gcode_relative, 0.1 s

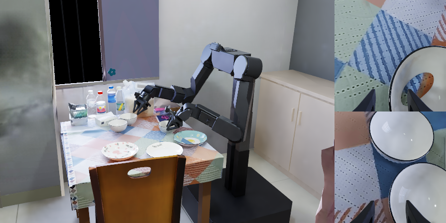R 530 -221 100, 65 23 -73, 50 -85 17, 33. L 387 -3 61, 60 -34 -72, -33 -93 17, 33. Camera 974 1634 796, -31 -89 -34, -94 33 0

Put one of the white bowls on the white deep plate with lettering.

T1 G91 G1 X0.0 Y0.0 Z0.0 A0.0 B0.0 C0.0 S33.0
T2 G91 G1 X0.6 Y-0.9 Z-1.8 A0.0 B-0.1 C0.1 S30.7
